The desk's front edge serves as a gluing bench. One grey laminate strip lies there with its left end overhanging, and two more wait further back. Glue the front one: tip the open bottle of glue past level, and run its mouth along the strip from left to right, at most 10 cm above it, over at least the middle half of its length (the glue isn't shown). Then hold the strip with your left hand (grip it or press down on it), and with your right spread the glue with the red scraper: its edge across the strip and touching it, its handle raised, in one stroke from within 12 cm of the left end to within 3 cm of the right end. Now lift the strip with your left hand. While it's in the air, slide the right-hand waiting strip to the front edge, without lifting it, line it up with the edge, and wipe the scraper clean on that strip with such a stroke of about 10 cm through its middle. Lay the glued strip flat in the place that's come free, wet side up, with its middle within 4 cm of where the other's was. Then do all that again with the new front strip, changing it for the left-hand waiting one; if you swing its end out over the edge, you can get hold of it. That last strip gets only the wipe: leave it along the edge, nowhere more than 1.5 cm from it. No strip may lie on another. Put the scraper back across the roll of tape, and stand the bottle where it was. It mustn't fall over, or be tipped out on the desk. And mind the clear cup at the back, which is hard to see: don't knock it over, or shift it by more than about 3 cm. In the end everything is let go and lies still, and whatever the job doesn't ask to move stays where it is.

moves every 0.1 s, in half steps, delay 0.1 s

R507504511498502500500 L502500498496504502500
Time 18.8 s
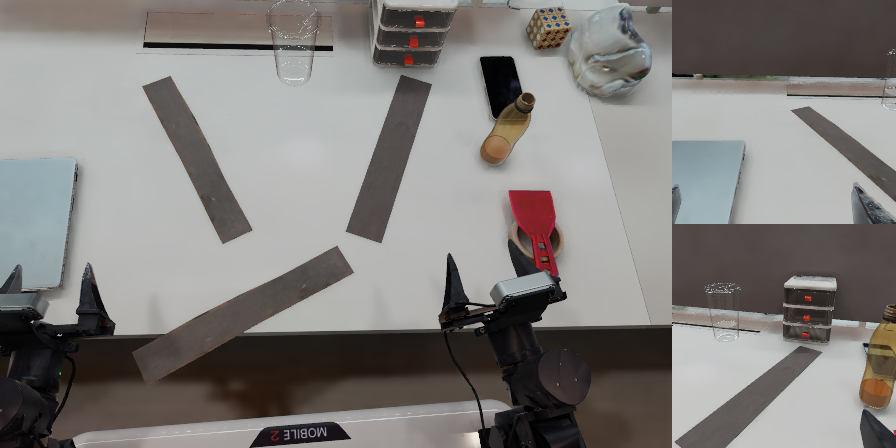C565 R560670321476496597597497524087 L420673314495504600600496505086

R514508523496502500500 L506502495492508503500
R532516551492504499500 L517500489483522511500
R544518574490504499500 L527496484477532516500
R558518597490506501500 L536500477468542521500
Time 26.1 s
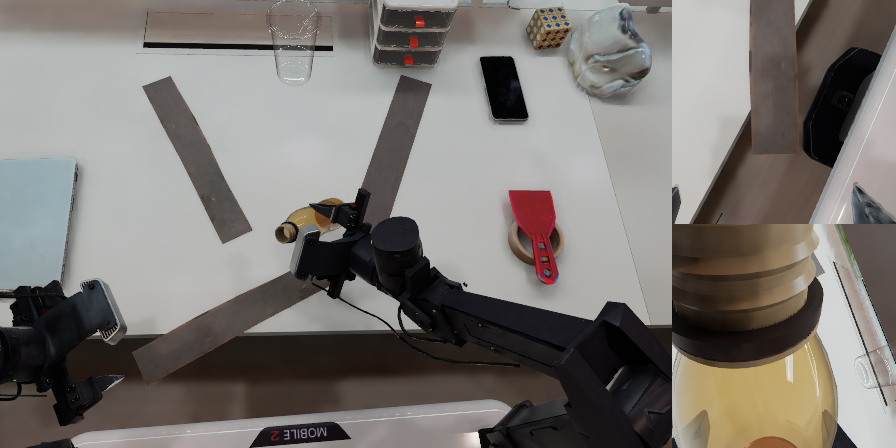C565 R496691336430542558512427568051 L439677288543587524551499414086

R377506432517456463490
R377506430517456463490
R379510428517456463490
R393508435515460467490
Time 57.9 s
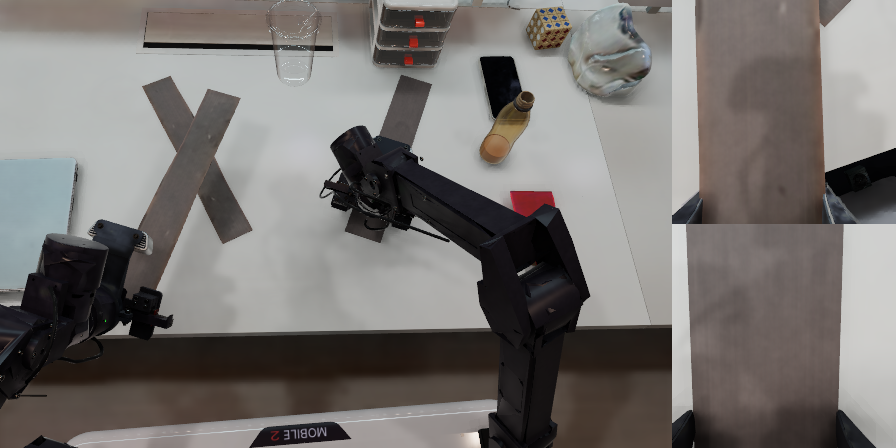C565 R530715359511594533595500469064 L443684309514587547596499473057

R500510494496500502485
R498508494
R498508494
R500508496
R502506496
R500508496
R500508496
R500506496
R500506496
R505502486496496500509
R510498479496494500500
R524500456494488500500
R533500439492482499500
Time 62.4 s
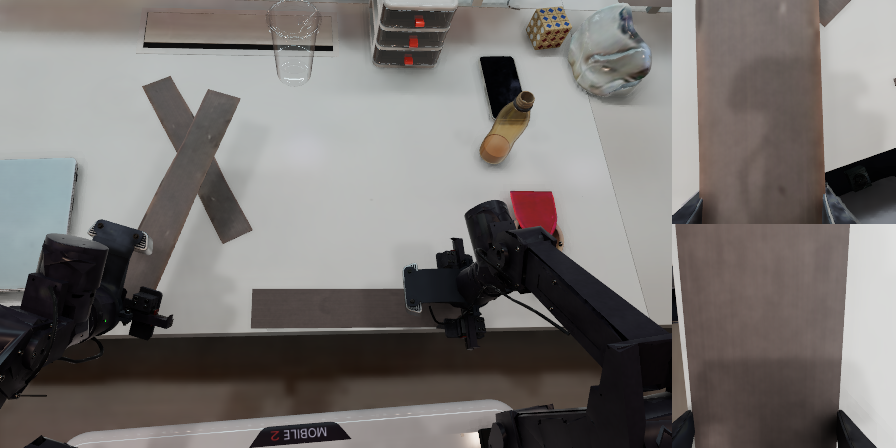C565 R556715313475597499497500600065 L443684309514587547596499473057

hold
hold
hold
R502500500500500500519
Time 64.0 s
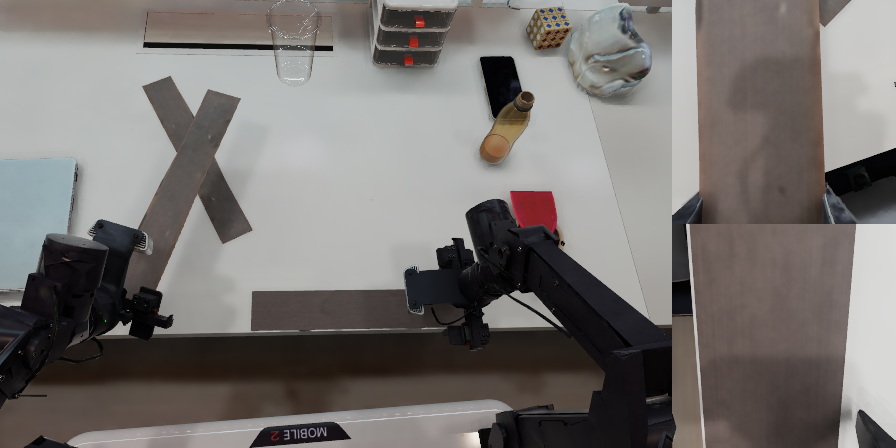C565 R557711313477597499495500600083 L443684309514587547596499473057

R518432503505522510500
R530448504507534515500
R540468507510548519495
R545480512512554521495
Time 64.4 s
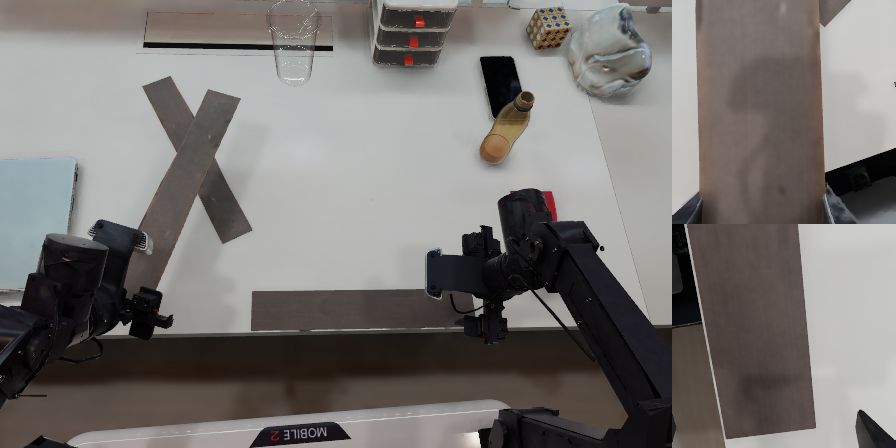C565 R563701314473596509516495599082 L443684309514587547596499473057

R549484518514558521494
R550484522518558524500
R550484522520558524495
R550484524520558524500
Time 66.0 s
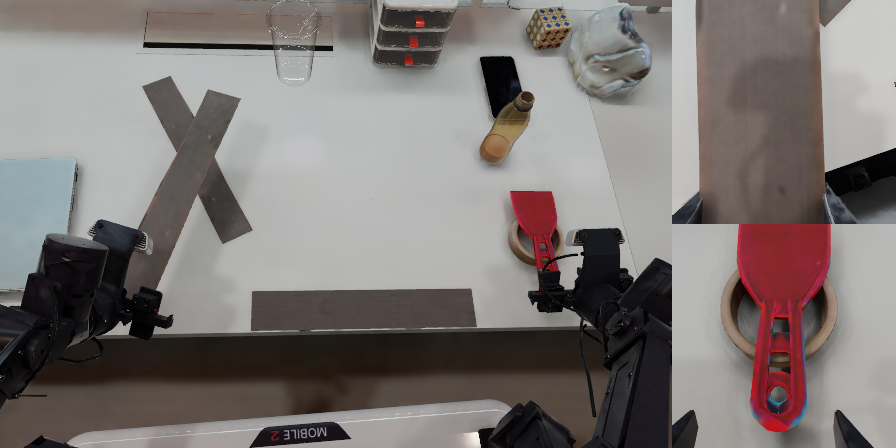C565 R601697324496574567600500505063 L443684309514587547596499473057

R503490508
R501488508
R501490508
R502490506
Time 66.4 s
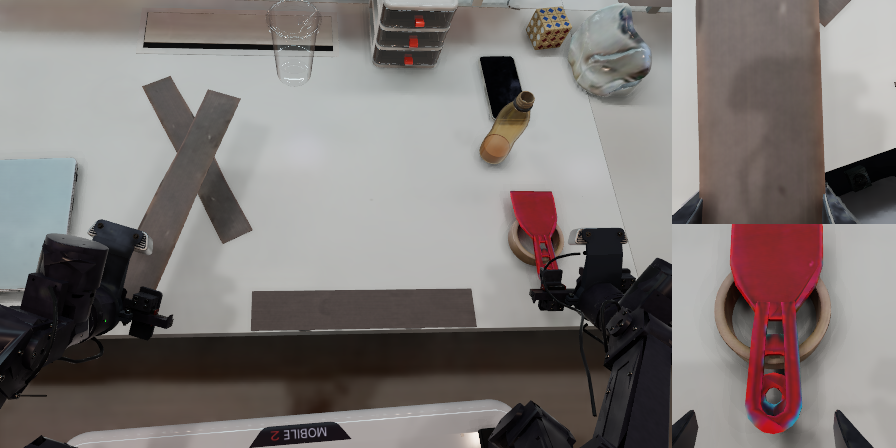C565 R602697324497574568600500503063 L443684309514587547596499473057

R502490506
R500492504
R498494504
R498496504
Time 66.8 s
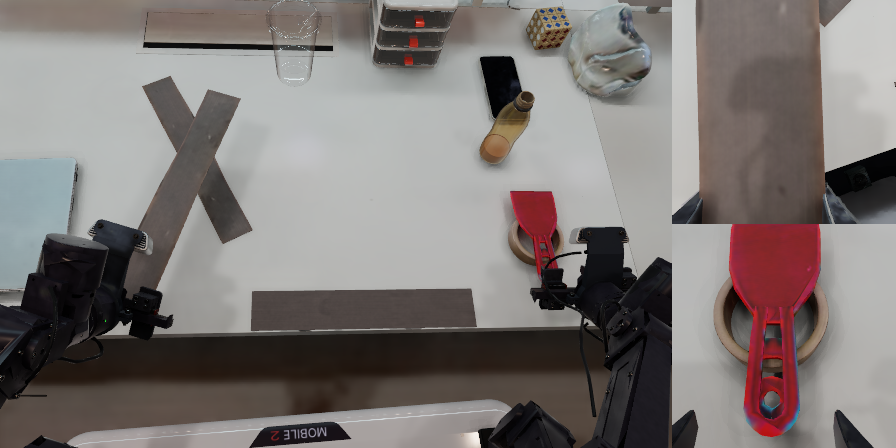C565 R602696324498573569600500503063 L443684309514587547596499473057

R498496502
R500498502
hold
hold
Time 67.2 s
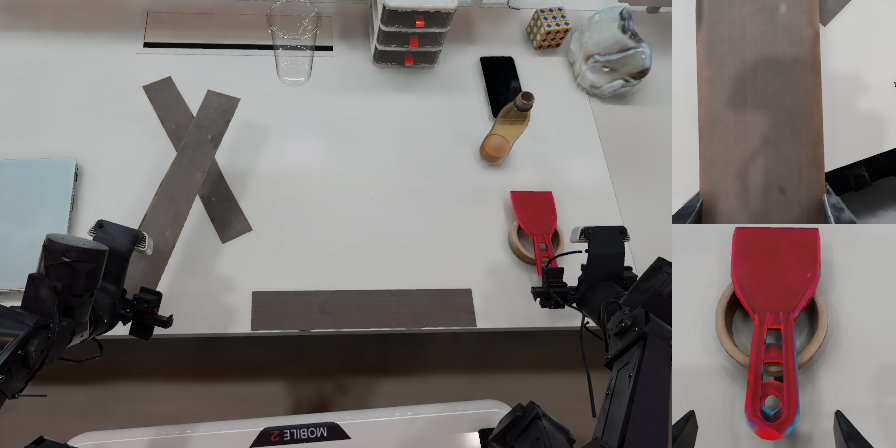C565 R602696325498572569600500504063 L443684309514587547596499473057

hold
R500512504
R499522510
R501540518500502502500
R500554522
R505552518
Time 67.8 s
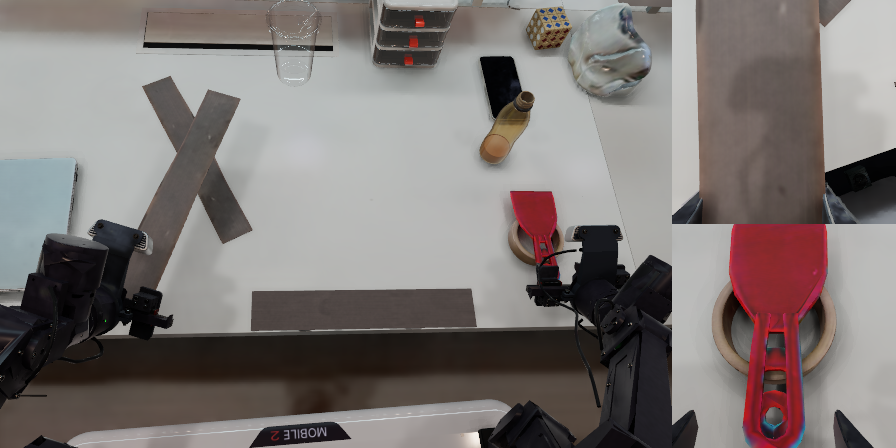C565 R601702328496572569600502504063 L443684309514587547596499473057

R507542517
R507528511
R506520504
R504510500
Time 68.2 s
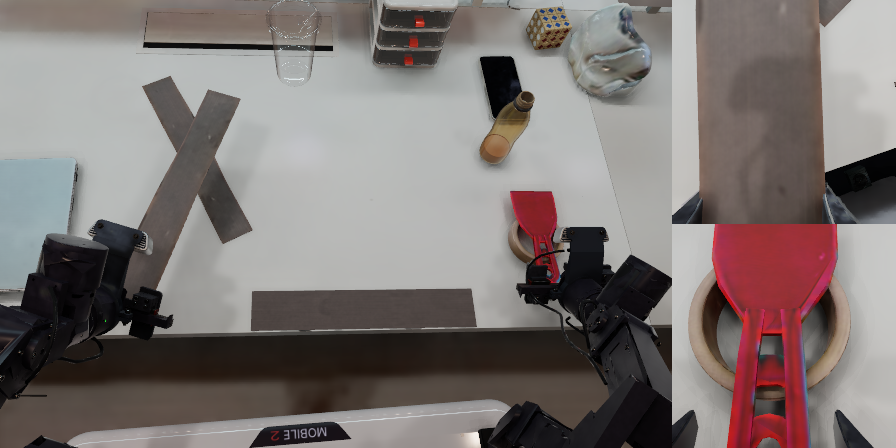C565 R601708330496572570600502503063 L443684309514587547596499473057

R502506498
R502504498498502500460
R502506496498502500460
R502506496498502500470
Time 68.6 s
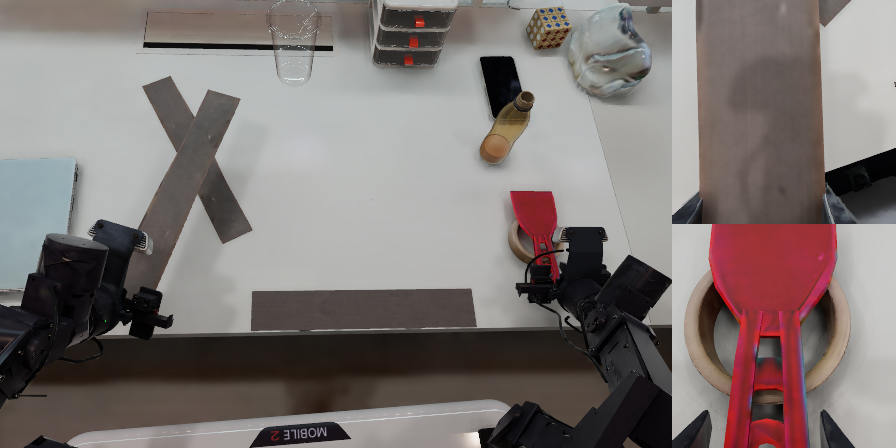C565 R601708330496572570600502503036 L443684309514587547596499473057

R502504498500502498484
R502504498498502498484
R502504496498502500484
R502504496
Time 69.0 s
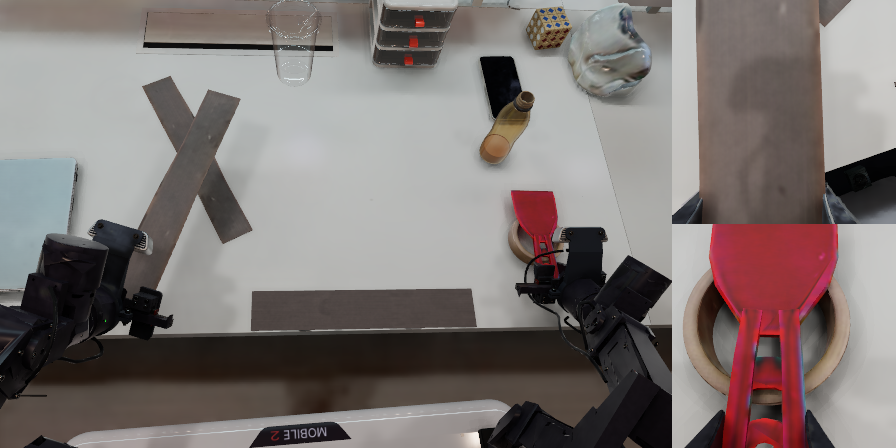C565 R601708330497571570600502503036 L443684309514587547596499473057

R502504496
R500490494
R501476492
R491450487498494498490
R481430486498486496490
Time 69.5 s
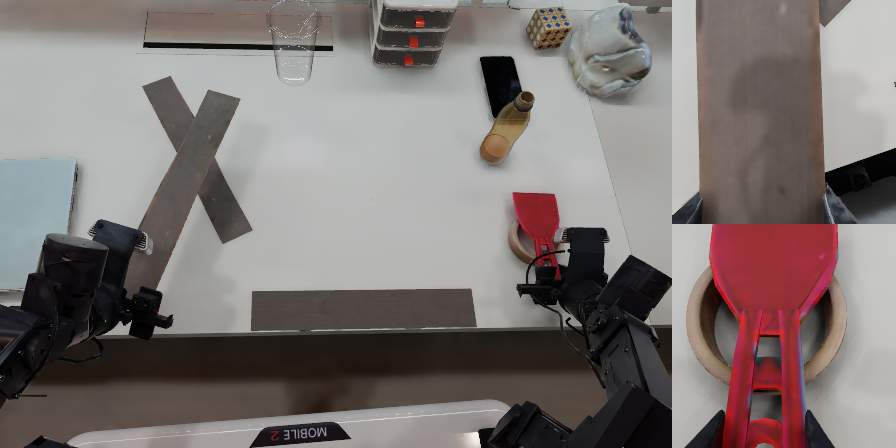C565 R601705329498573568600501502036 L443684309514587547596499473057

R457436482493470491490
R436454479487458489490
R418470477481446484490
R416476477482440480490
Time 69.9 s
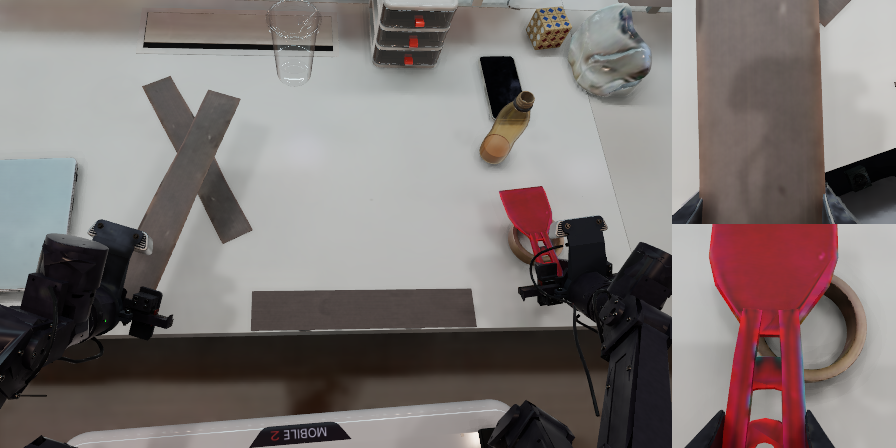C565 R592695325489578561597495524036 L443684309514587547596499473057

R414478477482438478490
R414478477482438478490
R415476479480440480490
R418478477480440480490
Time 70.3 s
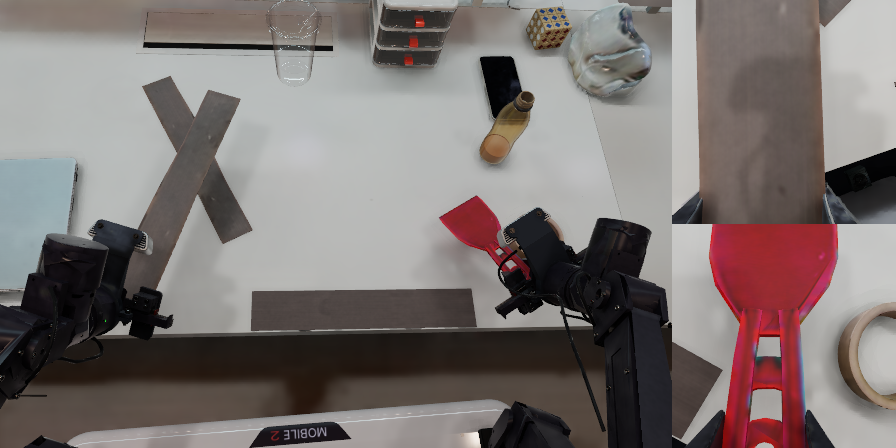C565 R576691322480587544579488560036 L443684309514587547596499473057

R418478475480440480490
R416478475480440480490
R418478477480442480490
R418480475480442480490
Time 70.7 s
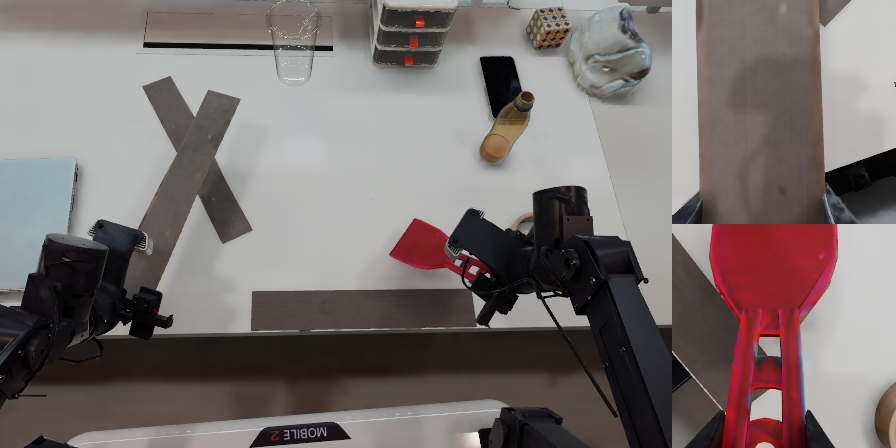C565 R561686318479595524548489587036 L443684309514587547596499473057

R420480473480442480490
R420478473480442480490
R428484474480446480490
R434490476481450482490
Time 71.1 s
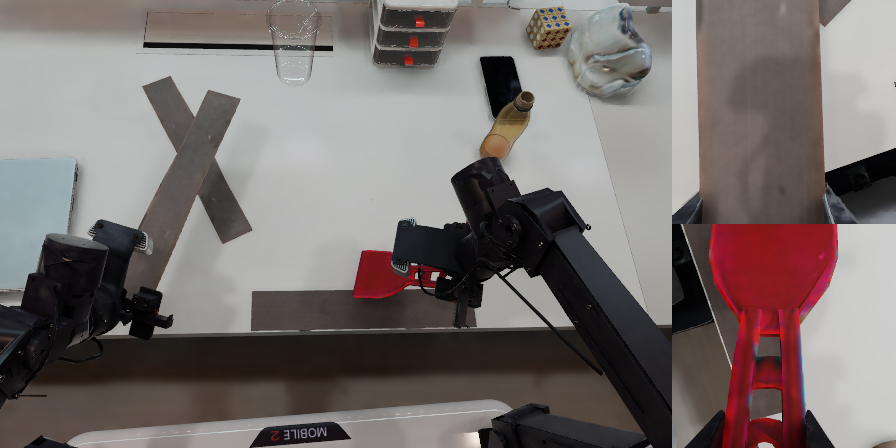C565 R548683315486599507516495599036 L443684309514587547596499473057

R459508481487468489490
R481522488492482495490
R495516494496494500490
R496506498
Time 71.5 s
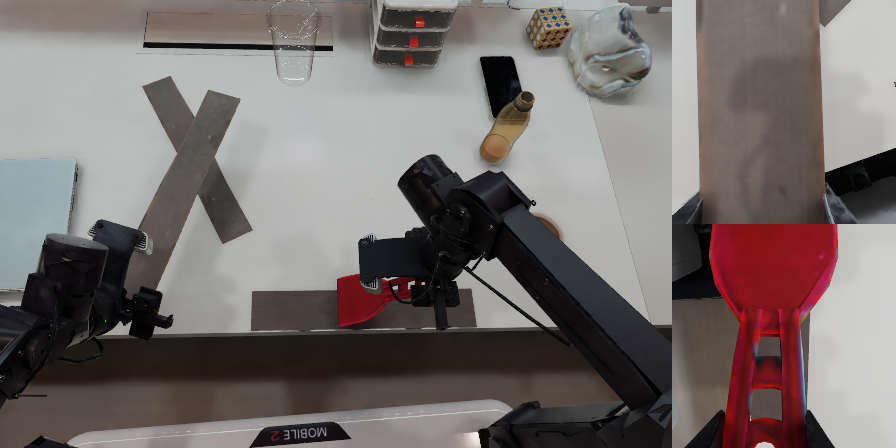C565 R541685313493600498497502600036 L443684309514587547596499473057

R496500498
R496500496
R496498496
R496498496
R496498496
R496498496
hold
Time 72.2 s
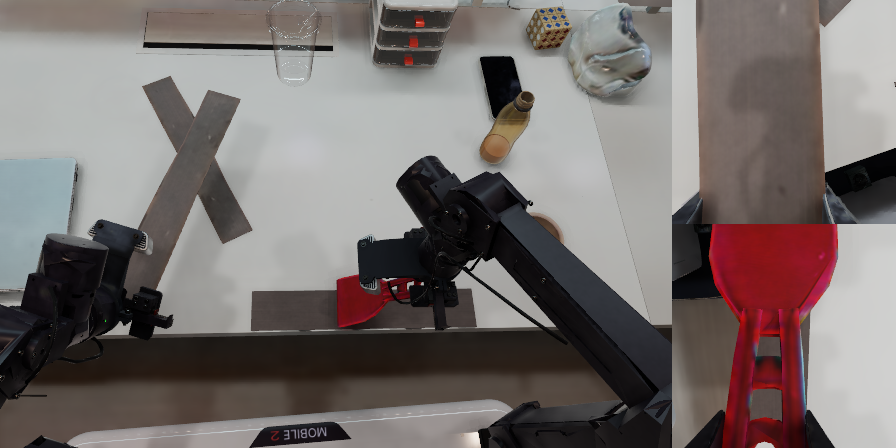C565 R541685313492600498497502600036 L443684309514587547596499473057

hold
hold
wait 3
R504508500
R506516502
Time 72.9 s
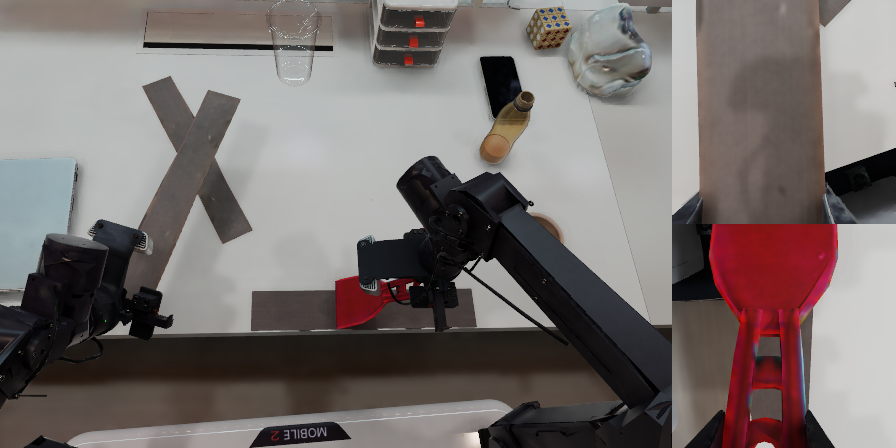C565 R541686312492600497497502600036 L443684309514587547596499473057

R510530505500498500490
R511538507500496500490
R523538508
R531532509
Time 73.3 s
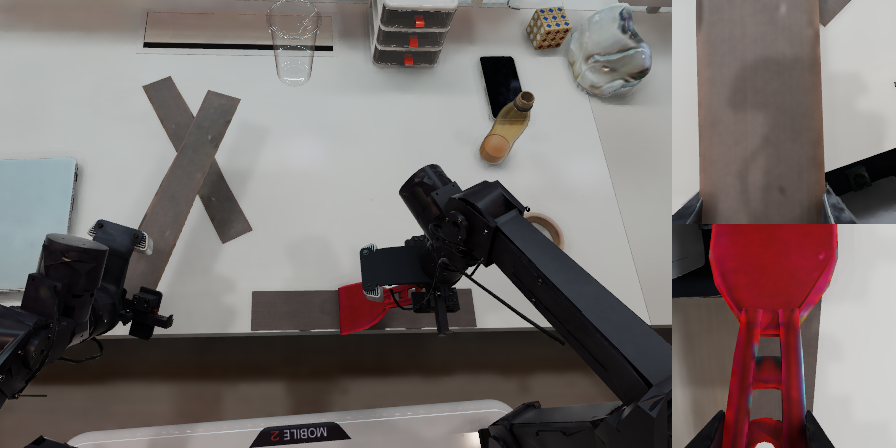C565 R543692312492600496495504600036 L443684309514587547596499473057

R550520508
R568512508
R576508506
R576506504
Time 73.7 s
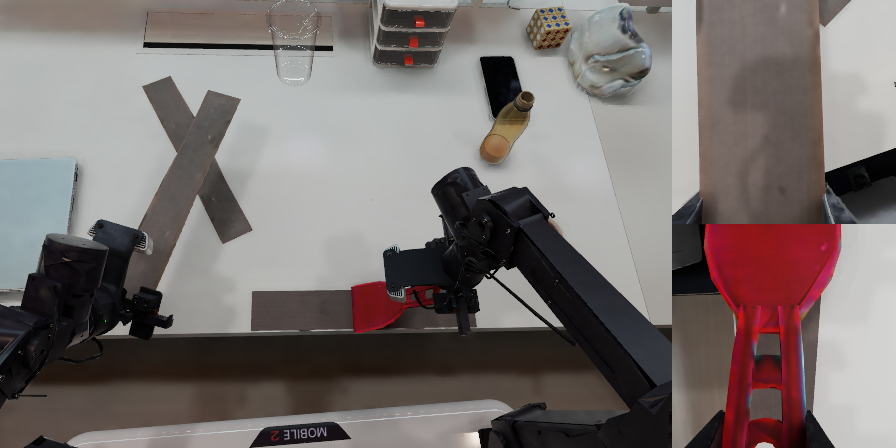C565 R552694313490599496496503600036 L443684309514587547596499473057

R576506502
R574506502
R568496500
R564488499
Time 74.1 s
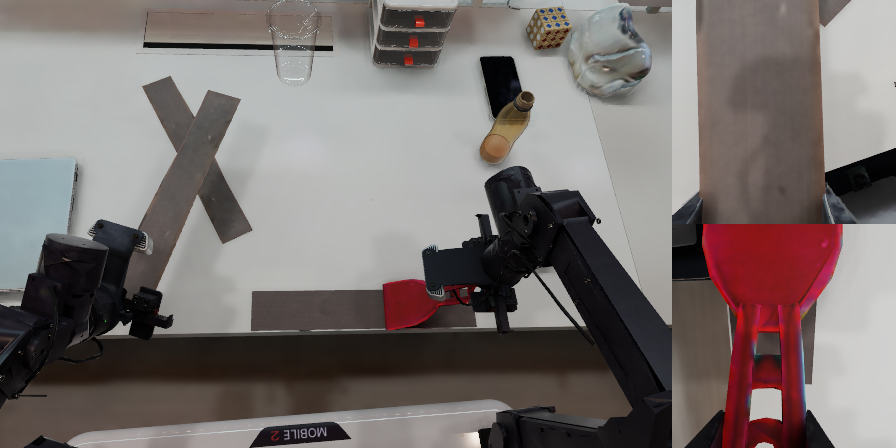C565 R566695314490599498496502600036 L443684309514587547596499473057

R550466500498500498490 L512500503
R538448503500504500490 L524502506
R534458507503520506490 L553504514
R534478507507534511490 L574502524
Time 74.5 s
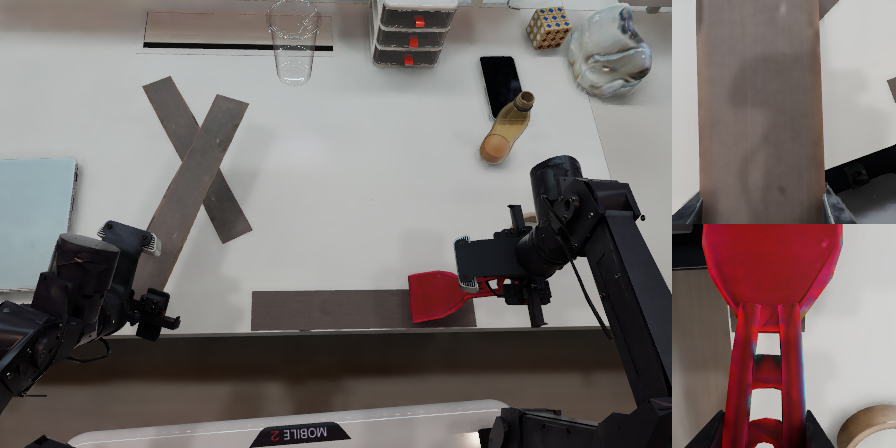C565 R575687315489599500501500600036 L448686309514588545596500471057

R533500513511548513490 L600504532502498498490
R533510519515556515490 L611506535
R536516523517560517490 L619508538502496498490
R536514525517560517490 L619508538
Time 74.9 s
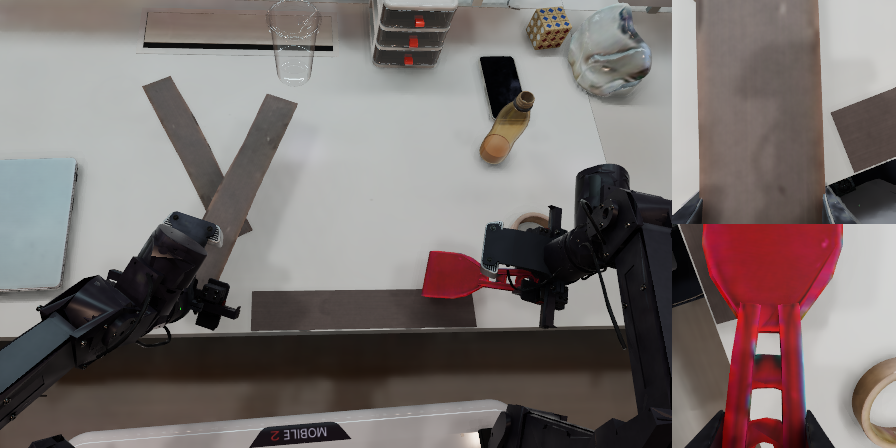C565 R581688317482598511532495595036 L469688315515589544595500469057

R536514527516560519490 L621508538502494500490
R534514527518560520490 L621508536
R536514527519560518490 L619508536502496500490
R536514529519560518490 L617508536
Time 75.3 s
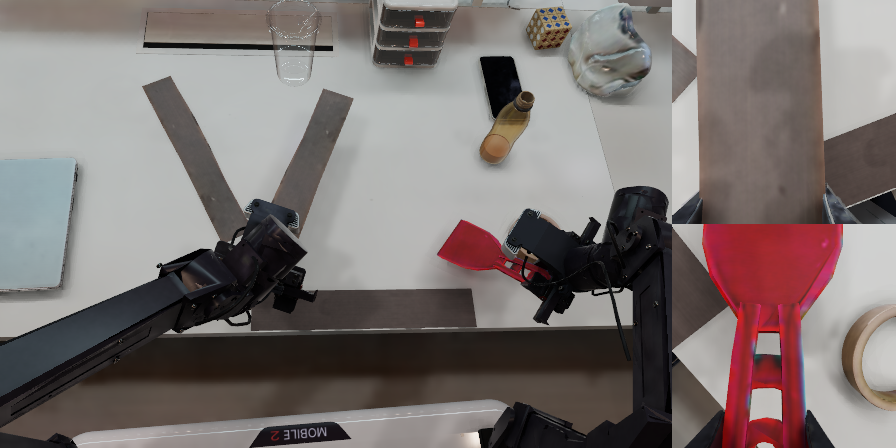C565 R587692320479594528565492575036 L493691321514589544595500469057

R538514529519562518490 L613510535500498500490
R540512529519562518490 L607514537
R540510529521562518490 L592522548
R542510530521562518490 L580528557
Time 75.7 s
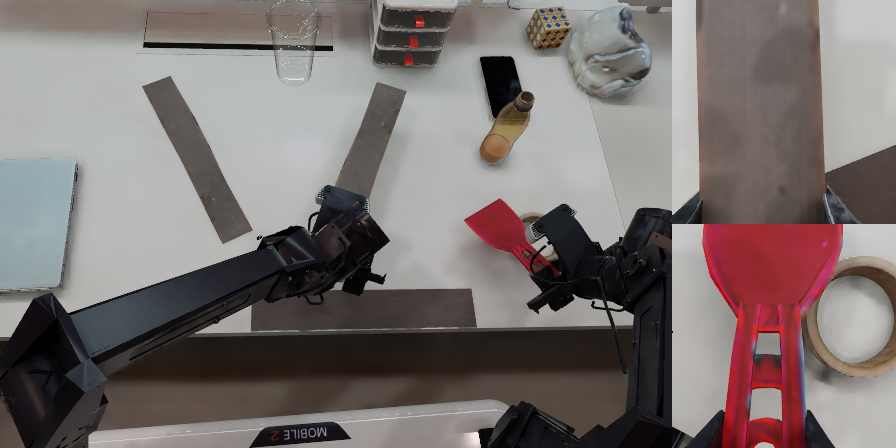C565 R594695324484588544589494545036 L516694329516589543595499468057

R540512529519558518490 L557538567
R540514529519556518490 L542544576
R530528527515542513490 L525552564
R524538524513532509490 L512556553
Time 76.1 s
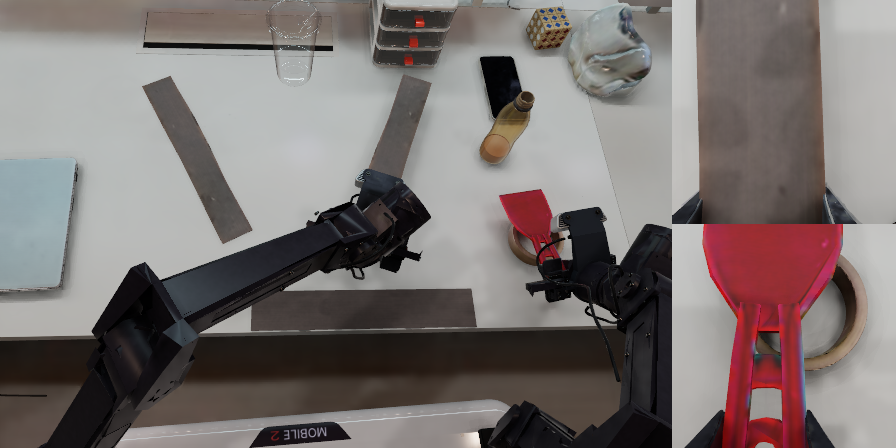C565 R599700327492583555599500514036 L526703341514589543595499470057

R516544519508518503490 L505550533
R513542517506510498490 L509540517
R513528513504504496490 L507524507
R511516509 L502516504
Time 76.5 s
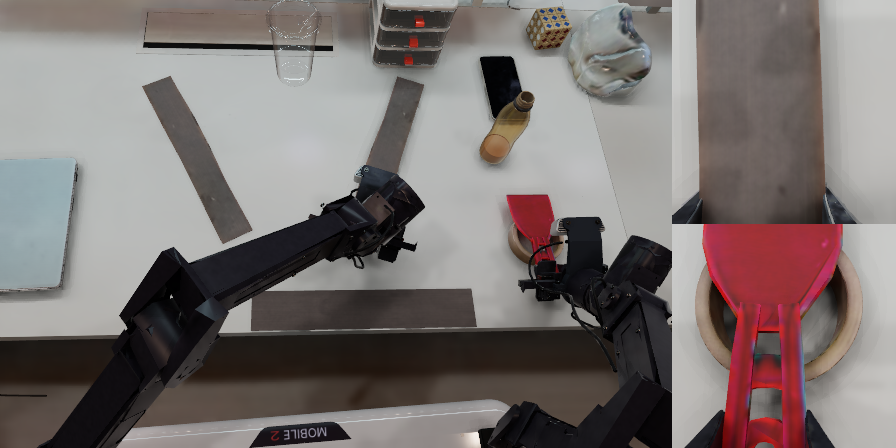C565 R601708329494582558600502507036 L526712346514589543595500470057

R507506507 L500506502
R506504502
R506502502
R506502502
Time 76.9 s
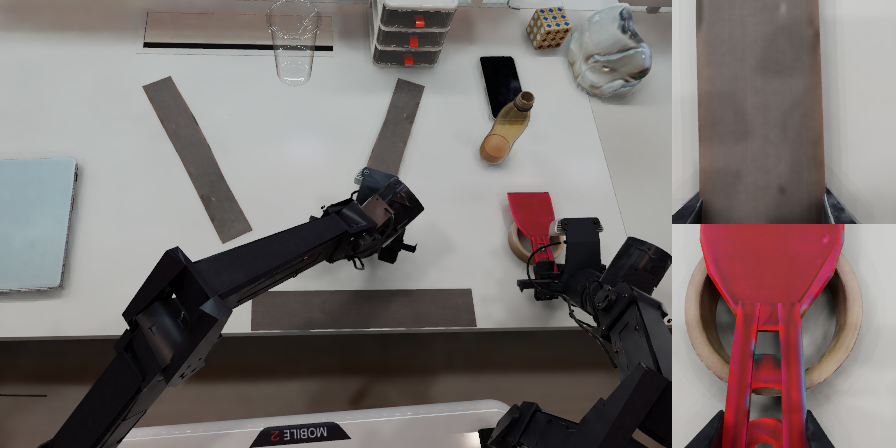C565 R601708329495581558600502507036 L527713346514589544595499470057

R506502502
R506502502
R506502500
R506502500
R504500500
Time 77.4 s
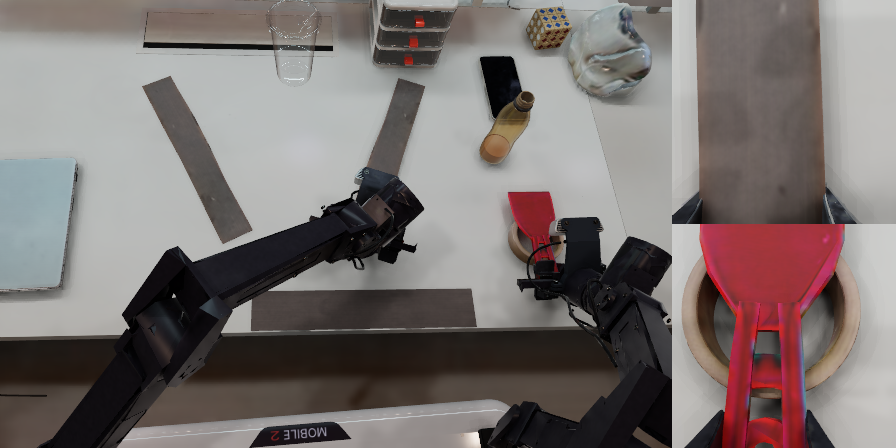C565 R601709330495581559600502507036 L527713346514589544595500470057

hold
hold
hold
R502500498500502500527 L498502500500500502520
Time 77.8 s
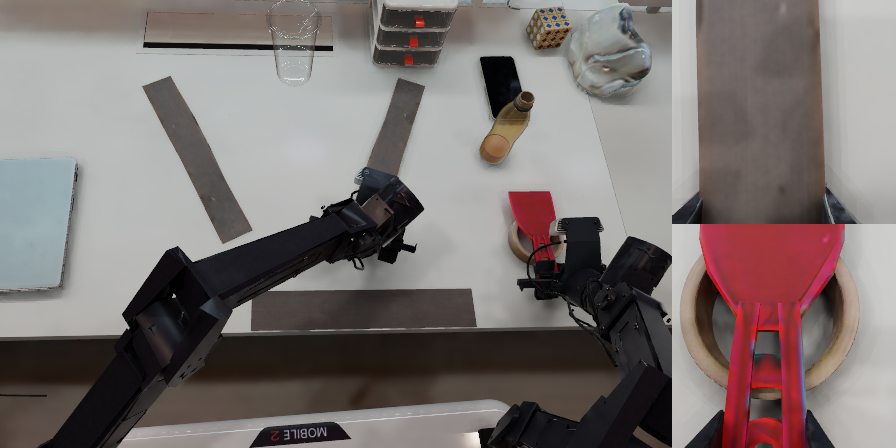C565 R601709330495581559600502506036 L526713346514589544595500470057

R502500498500502500527 L498500500498500502520
R500500500500500500520 L500500500498500500515
R496498502
R496498502
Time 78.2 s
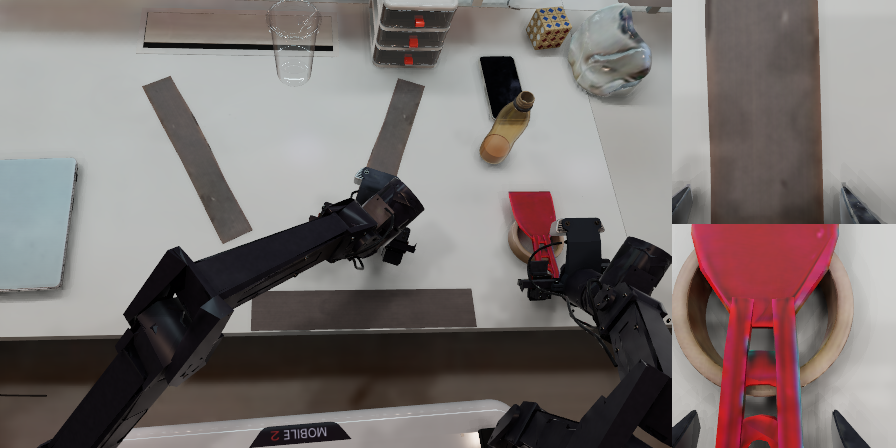C565 R602709330496581558600501505060 L526713346513589544595501470074

hold
hold
hold
hold
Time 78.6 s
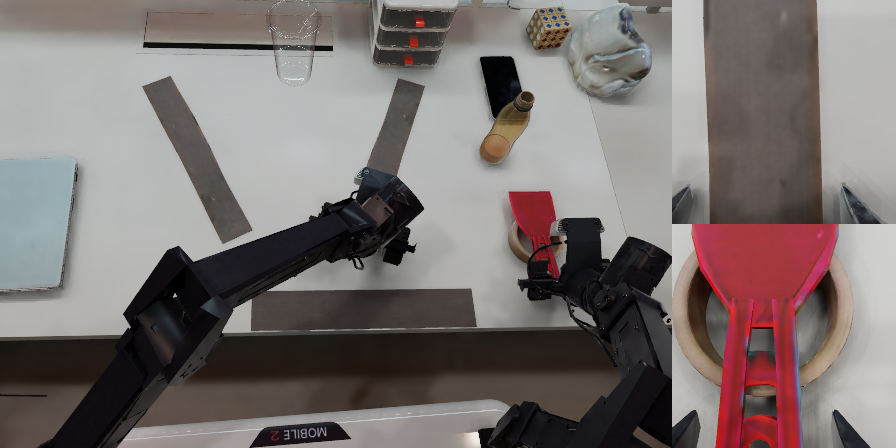C565 R602709330496581558600501505060 L526713346514589543595500470074

R498486496 L498486496
R501474492 L497474494
R496450502508498501500 L487446483502506500500
R491434511514498501500 L480422474502512498500
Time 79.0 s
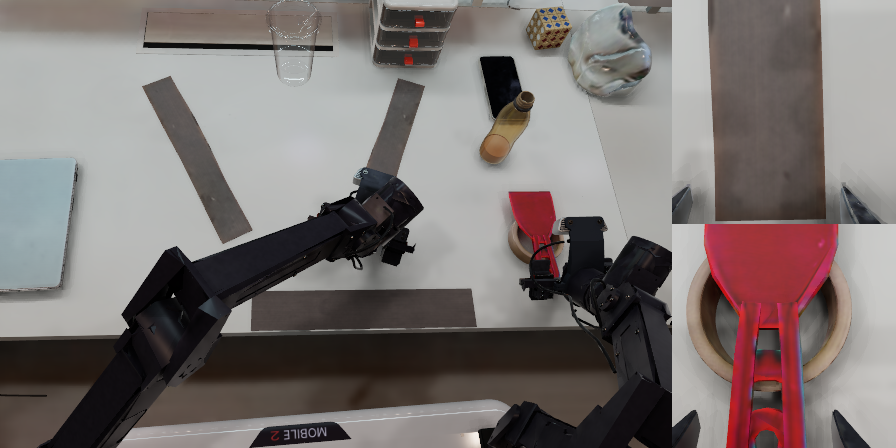C565 R601704329496580560600501505060 L525710345513590542595501469074

R478436550530498502509 L459422461502526498500
R469448584542498505509 L438434453502538500500
R462456617558498505514 L418448449502552500500
R463454635566500505509 L409452454504562496500
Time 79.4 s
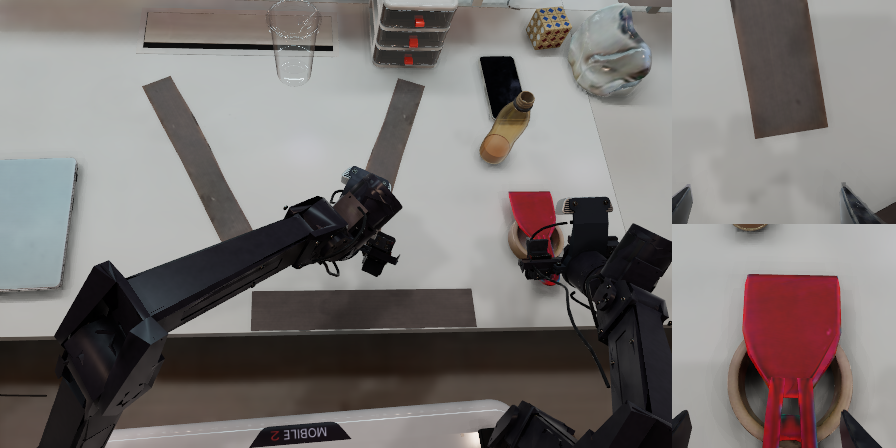C565 R596695342493564576600501508072 L514697335522590538587500450074

R467452630564502503513 L406454452504566496505
R476450618560504503509 L408456448504568496505
R487460585544506502505 L408458444504570496505
R495468556532506501500 L407462438502572498500
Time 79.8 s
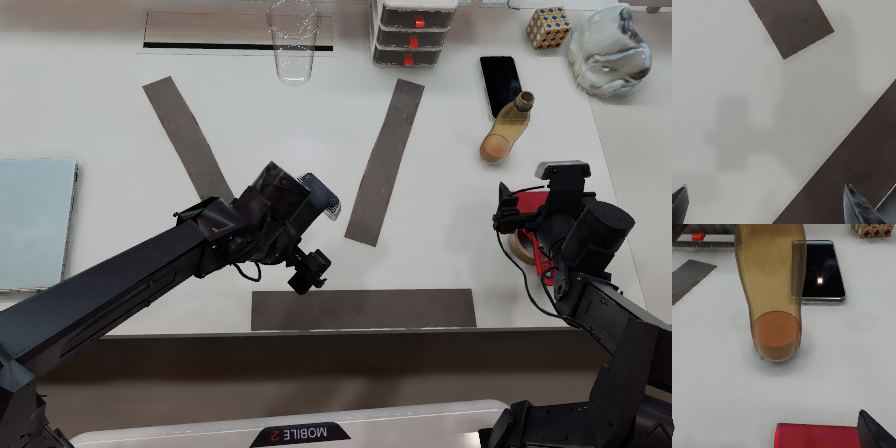C565 R589691363490536593599502510085 L494688327538588528562498421079

R504474530520506500500 L403464436502572498500
R505484514510504499500 L401464434502572498500
R505490506 L411468437500566498500
R506494504 L423472439500562498500
